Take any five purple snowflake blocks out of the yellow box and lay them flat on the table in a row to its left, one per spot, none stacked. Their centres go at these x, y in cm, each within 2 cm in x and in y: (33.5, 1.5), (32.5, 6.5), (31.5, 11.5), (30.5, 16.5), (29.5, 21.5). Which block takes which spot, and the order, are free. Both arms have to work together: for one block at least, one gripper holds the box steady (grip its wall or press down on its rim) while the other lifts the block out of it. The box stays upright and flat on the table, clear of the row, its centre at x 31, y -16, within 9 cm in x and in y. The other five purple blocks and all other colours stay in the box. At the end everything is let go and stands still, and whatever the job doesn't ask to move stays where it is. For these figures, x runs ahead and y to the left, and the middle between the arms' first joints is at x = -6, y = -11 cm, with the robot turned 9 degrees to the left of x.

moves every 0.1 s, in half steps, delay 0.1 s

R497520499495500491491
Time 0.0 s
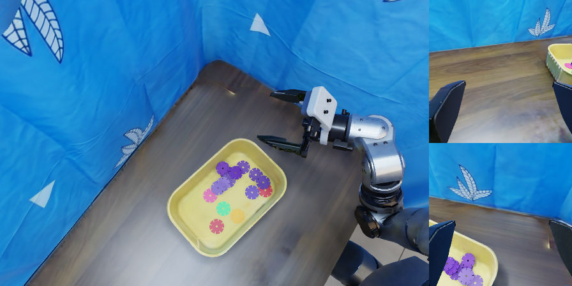C572 R517640306409527532534504594082e573652265 L480642190447528580582494557082e540650166

R492540498490502483491
R487574498480504470478
R484596500477506460482
R483608498475506457474
R481608499475506457482
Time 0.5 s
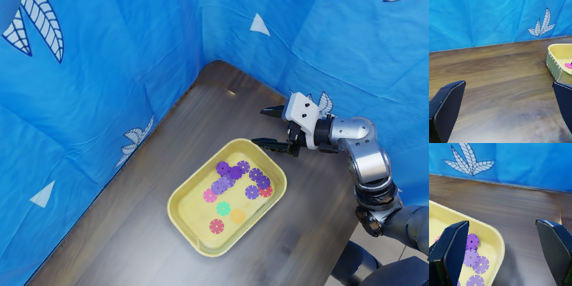C572 R514656304417550526536510593049e572651266 L480642190447528580582494557082e540650166

R487586501480506465484
R492564502486506471491
R499532505494504485500
R501512506499504494500
R501498509
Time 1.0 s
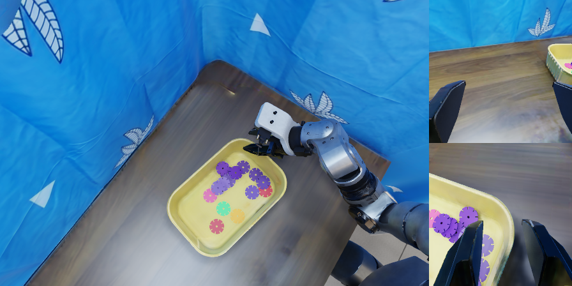C572 R512669303428567521539514591032e569651268 L480642190447528580582494557082e540650166

R500496507
R500496507
R500496507
R499496505
R500496504
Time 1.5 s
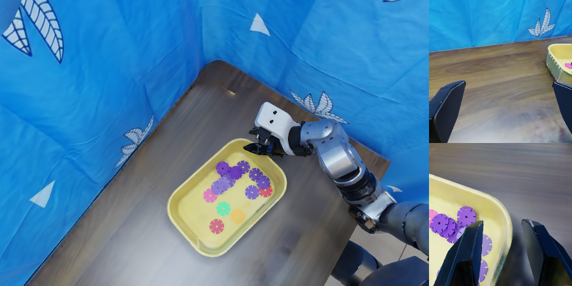C572 R513669303429567522540513591032e569651268 L480642190447528580582494557082e540650166

R499496503
hold
hold
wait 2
R497518502500500500494
R490536503502500499494
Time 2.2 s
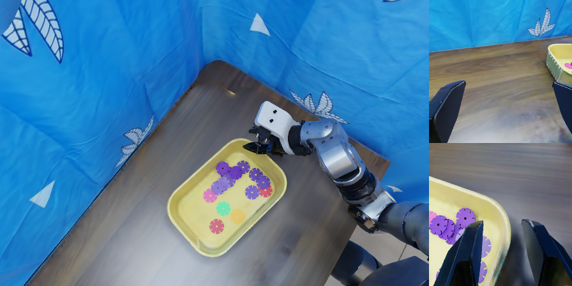C572 R512669304429566523541513590031e569651268 L480642190447528580582494557082e541650166

R486548504499498498491
R483546503499498498493 Le516486484
R488530500498498501486 L504504519497504499500e518484483
R493514495498498501489 L509506539496512500500
R495504496499498503492 L513510571488520503492
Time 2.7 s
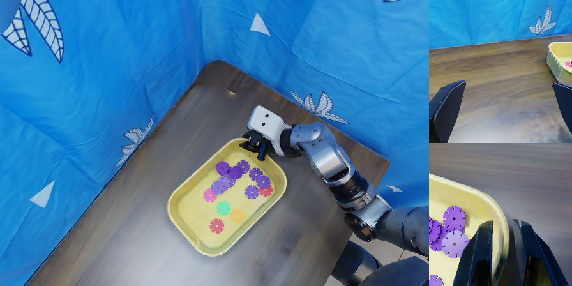C572 R510676305429567523541512590012e567652264 L480643192449529581583494555082e541648165

R499506494 L520518590481526499492
R500504496498498501489 L525526610476530498489
R500504496497498499490 L528530620475534496493
R495504496499496498491 L528532625473534497490e430490483
R494504497499492498491 L530536624472534495493e404476477
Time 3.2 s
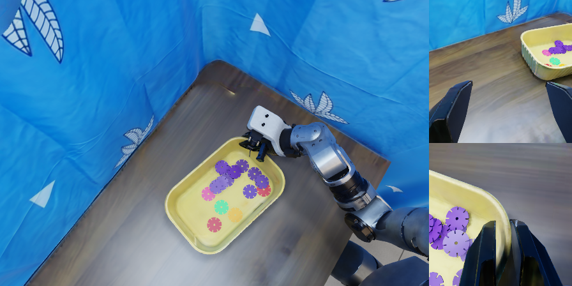C572 R510676305429566523541512591011e567652265 L484646213466541585593500537067e535649165

R486504499499484498491 L537538627475536493489
R478504499497476499491 L545536629477536492492
R474504499497470499491 L544542623474534492490
R472504495497468499491 L542550617467534491493e390490601
R471504494497466499491 L536558611464534491490e408478604
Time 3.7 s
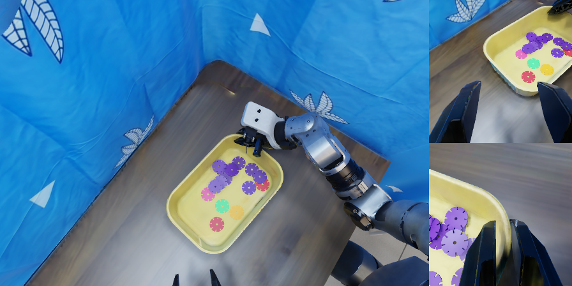C572 R507676307427567515529511595011e567649270 L490651242489555583599504511051e510647174

R470504492496466500491 L537560608464534491493
R473504493496468500491 L531564602466526494493
R475504493496470500491 L526566596467522498500
R480506493497476502491 L513568583469516502500
R485508495497482499491 L508566574472512504500
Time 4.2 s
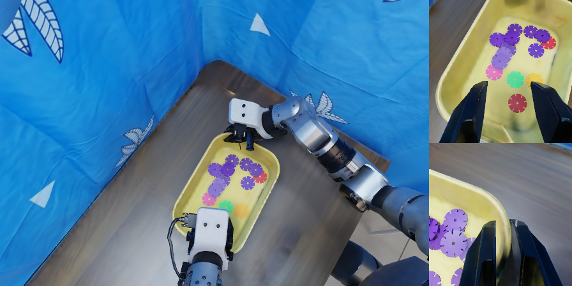C572 R501676307426567498507511599011e564645277 L498662266511572568599498486040e496642197

R492506493497490499491 L503554554480506505500
R499506494497494499491 L498538540488504507500
R503506494 L492516523495500507500
R503506494 L491498517
R503506494 L490488510e493488504
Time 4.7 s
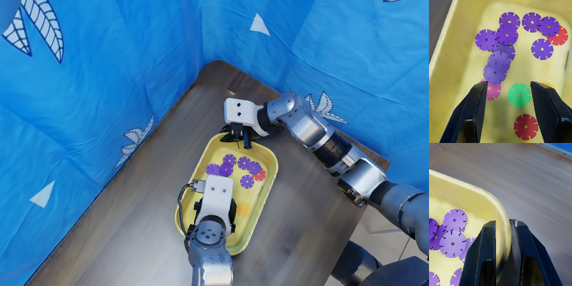C572 R499676307425566493501511599011e563643279 L501673275514581557598497481040e496639208

R503506494 L490486510505500504500
R501506495 L496486509
R501506495 L497486511
R502506496 L496488509
R502506496 L497490506
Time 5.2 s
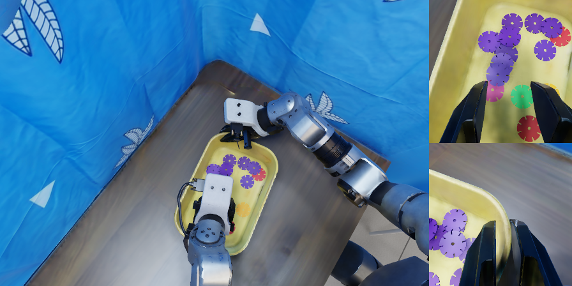C572 R499676307425566493501511599011e563643279 L499672276512581557598499481040e496638208

R504506495 L499494503
R504506495
R502506496
R502506496
R502506496
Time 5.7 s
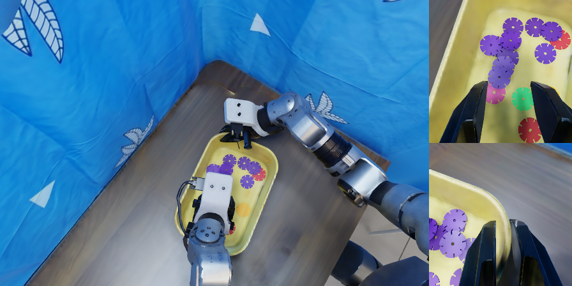C572 R499676307425566493500511599011e563643279 L500672276512581558598499481040e495638209

R502506496 L496512505500504500500
R502506496 L493526508500506500500
R502506496 L490550510498510501500
R502506496 L485564514499512503500
R502506496 L488562511499510503500
R502506496 L492554507499508503500
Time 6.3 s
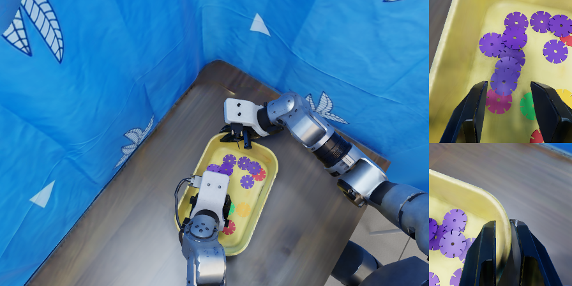C572 R499676307425566493500511599011e563643279 L498681279516580558597498475040e496638209

R502506496 L497544502
R502506496 L499540498
R502506496 L499528494
R502506496 L500518493
R502506496 L503512494
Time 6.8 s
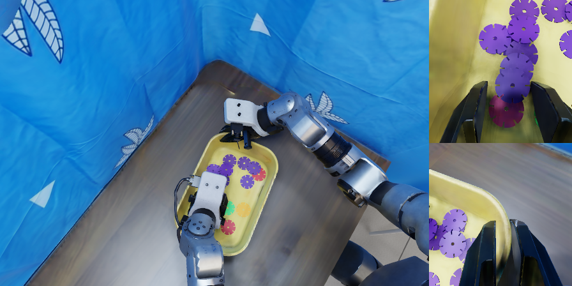C572 R499676307425566493500511599011e563643279 L497686280517579559596500473040e497639210

R502506496 L502514492
R502506496 L502512492496500500487
R502506496 L502512492496500500487
R502506496 L502512492495500499493
R502506496 L503510494
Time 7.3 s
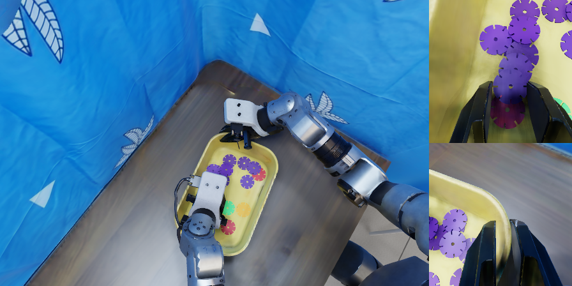C572 R499676307425566493500511599011e563643279 L497686280516579559596500473031e497639210

R502506496 L501490490
R502506496 L498468489
R502506496 L488428484503500498506
R502506496 L473390486514500496500
R502506496 L473386490519502496500
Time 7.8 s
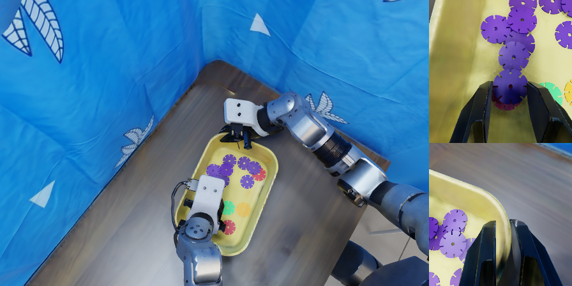C572 R499676307425566493500511599011e563643279 L495681276516581556596499474031e495638208

R502506496 L482402492519502496500
R502506496 L490438499514502496500
R502506496 L497462506511502498500
R502506496 L501476509507502500500
R502506496 L496480509505500501500
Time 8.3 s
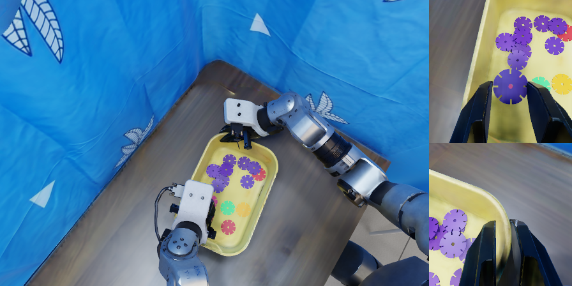C572 R499676307425566493500511599011e563643279 L492669273518577561596498473031e491634203

R502506496 L496480509505500501500
R502506496 L496482509505500501500
R502506496 L497488506
R502506496 L498492504
R502506496 L499494503
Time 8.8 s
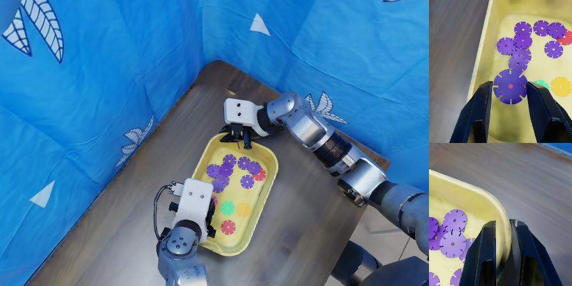C572 R499676307425566493500511599011e563643279 L492667274518576562596499473031e490633203

R502506496
R502506496
R502506496
R502506496
R502506496 L480498486502488499500
R502506496 L461496469504478500500
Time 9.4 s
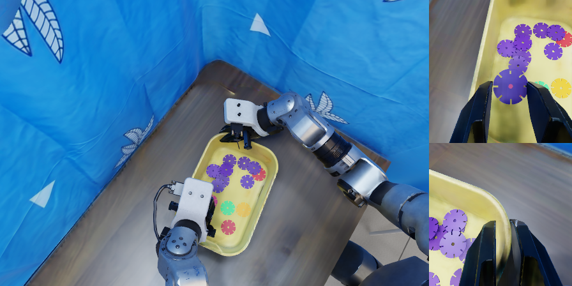C572 R499676307425566493500511599011e563643279 L491666274518575563596499474031e490633202

R502506496 L429494442503458498500
R502506496 L410492425505446497500
R502506496 L395498415503440498500
R502506496 L390508411501438497500
R502506496 L387520408496440498500
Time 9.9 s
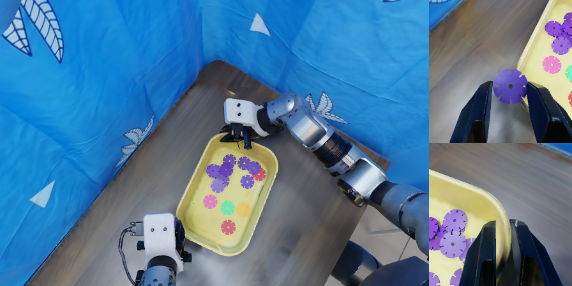C572 R499676307425566493500511599011e563643279 L473666260495574567600499509031e491636191

R502506496 L385532405493440495500
R502506496 L383540402490440494500
R502506496 L382544400491438496500e504506500
R502506496 L382550397489438497500e501504509
R502506496 L386552395486440496500
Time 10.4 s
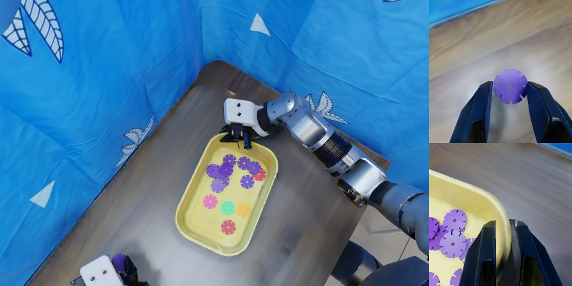C572 R499676307425566493500511599011e563643279 L448672241469577556586497552031e492636186

R502506496 L423562422489458497500
R502506496 L455574450492476498500
R502506496 L485568474495490499500
R502506496 L494554482493496500500
R502506496 L499530491494500501514
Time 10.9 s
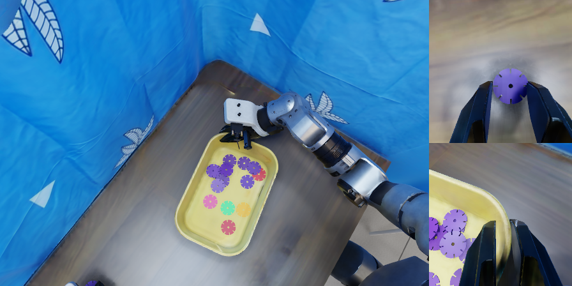C572 R499676307425566493500511599011e563643279 L434685230458580543570498572031e492636191

R502506496 L502518492496502500511
R502506496 L501508495496502500506
R502506496 L502508496
R502506496 L503510494
R502506496 L503510494
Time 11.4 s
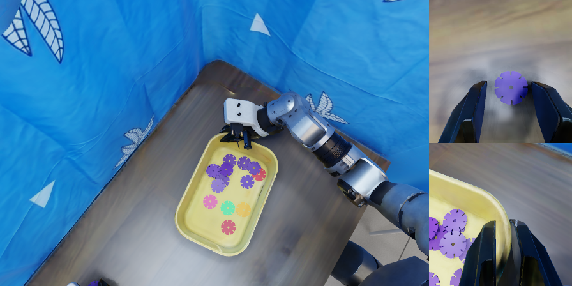C572 R499676307425566493500511599011e563643279 L434687229458580543570498572041e492637191

R502506496 L502506496
R502506496 L503506498
R502506496 L503504498
R502506496 L503504498
R502506496 L503504498
R502506496 L503504498
R502506496 L503504498
R502506496 L502504499
R502506496 L502504499
R502506496 L502504499
R502506496 L502504499
R502506496 L502504499
R502506496
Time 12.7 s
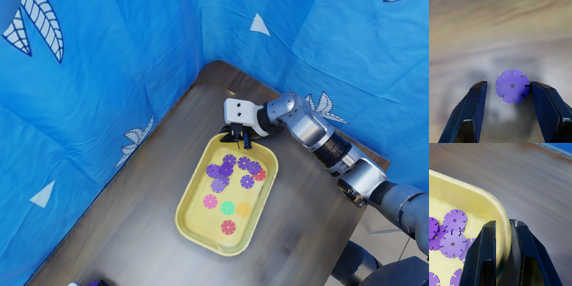C572 R499676307425566493500511599011e563643279 L434687229458580542570500571041e492637191

R502506496 L503488498
R502506496 L502472499
R502506496 L518446515503508501500
R502506496 L525424532506516503500
R502506496 L556420565511532507500
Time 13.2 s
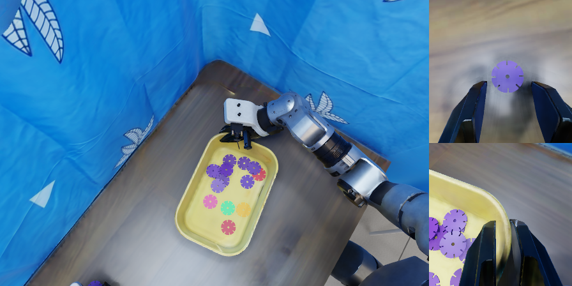C572 R499676307425566493500511599011e563643279 L437684229461583541572499569041e492637190

R502506496 L583432588511544507500
R502506496 L602438600511552507500
R502506496 L605438605512556509500
R502506496 L611446604513556506500
R502506496 L611446604513556506500
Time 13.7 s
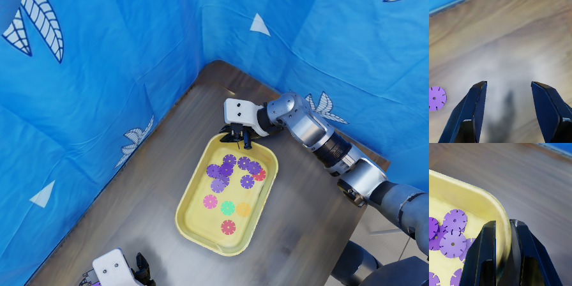C572 R499676307425566493500511599011e563643279 L457673246476579556591498541041e493638188

R502506496 L612452601510562506500
R502506496 L613462599506566503500
R502506496 L608480590502568503500
R502506496 L600492585501568502500
R502506496 L587520574497560502500
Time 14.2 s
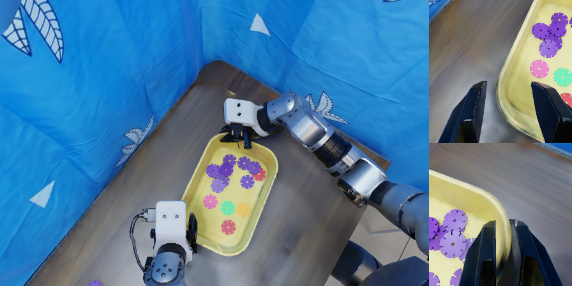C572 R499676307425566493500511599011e563643279 L485666269509577563599498489041e492635199

R502506496 L582538573493552504500
R502506496 L557544555494534506500
R502506496 L530540536497516506500
R502506496 L507520519500506504500e516510519
R502506496 L499498514
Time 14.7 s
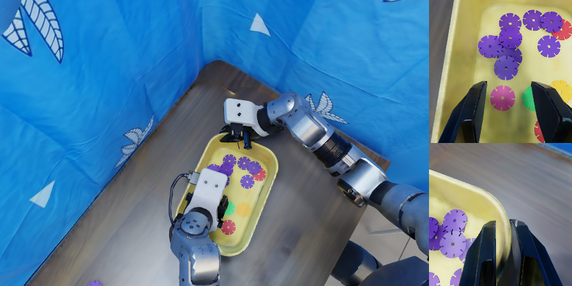C572 R499676307425566493500511599011e563643279 L498676278523581554594497465041e493634210

R502506496 L492488509506500503500
R502506496 L494484510506500503500
R502506496 L497484511505500501500
R502506496 L497482511507500500500
R502506496 L497484511507500500500
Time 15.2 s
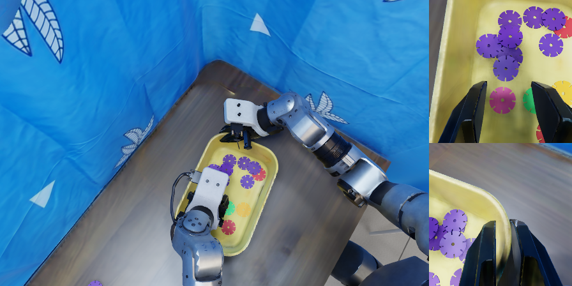C572 R499676307425566493500511599011e563643279 L498677278522582553594497465041e495636211

R502506496 L498488508
R502506496 L498494504
R502506496 L498496501
R502506496
R502506496
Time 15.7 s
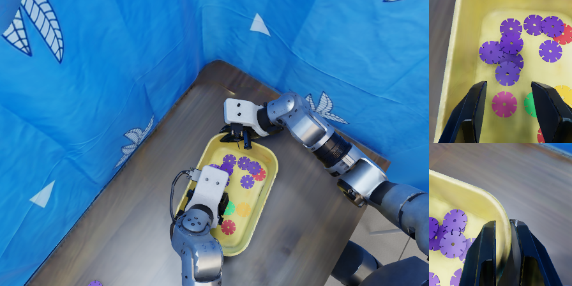C572 R499676307425566493500511599011e563643279 L498675279522580556594499465041e495636211

R502506496
R502506496
R502506496 L505516509
R502506496 L507532517
R502506496 L506554515
R502506496 L504564511
R502506496 L500560504
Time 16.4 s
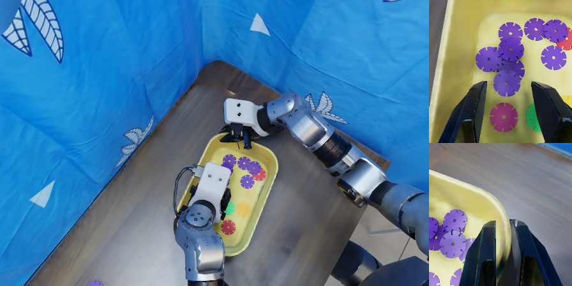C572 R499676307425566493500511599011e563643279 L499681282523579556594498465041e497637213

R502506496 L499550498
R502506496 L502532496
R502506496 L501520495
R502506496 L503514494496500500494
R502506496 L504514491496500500494
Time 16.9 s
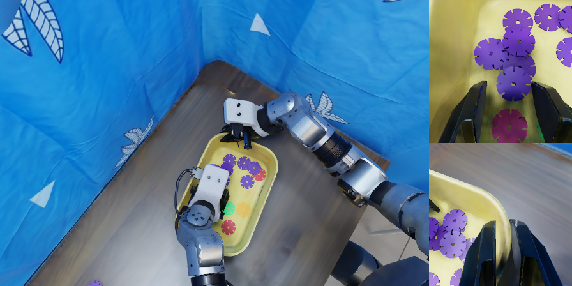C572 R499676307425566493500511599011e563643279 L498686283522579557594500465039e499639214

R503506498 L504514491496500500488
R502506496 L507512492496502500491
R502506496 L507512492495502499495
R503506498 L505512493
R502506496 L502490492
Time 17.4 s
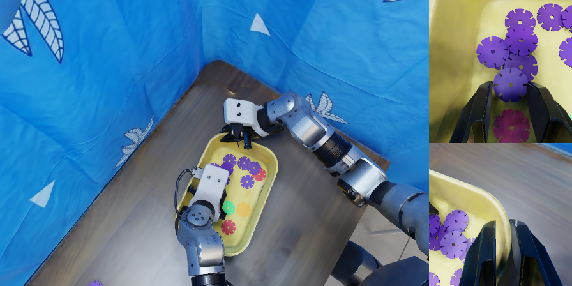C572 R499676307425566493500511599011e563643279 L498686283521579558594501465031e498638214

R502506496 L500466493
R502506496 L491428484504500495506
R502506496 L472392484514500496500
R503506498 L472388488519500496500
R502506496 L480402493518502494500
